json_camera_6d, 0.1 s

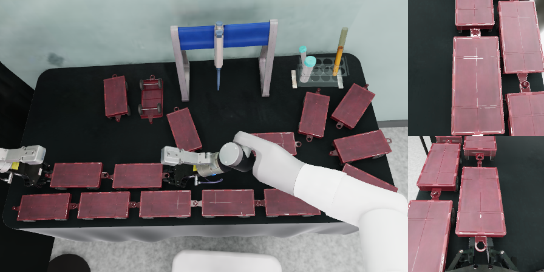R -109 120 884, -78 25 58, 0 -92 40, 18. L -477 123 891, 41 37 83, 0 92 -40, 17. Camera 886, -7 -40 -92
{"right": {"position": [-0.109, 0.120, 0.884], "rotation": [-0.631, -0.306, -0.713, -0.004, -0.918, 0.397], "gripper": 0.018}, "left": {"position": [-0.477, 0.123, 0.891], "rotation": [0.911, -0.165, -0.377, 0.000, 0.916, -0.401], "gripper": 0.017}}

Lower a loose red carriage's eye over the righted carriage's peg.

{"right": {"position": [-0.109, 0.120, 0.884], "rotation": [-0.630, -0.306, -0.713, -0.003, -0.918, 0.397], "gripper": 0.000}, "left": {"position": [-0.473, 0.125, 0.893], "rotation": [0.911, -0.172, -0.376, 0.006, 0.915, -0.404], "gripper": 0.000}}
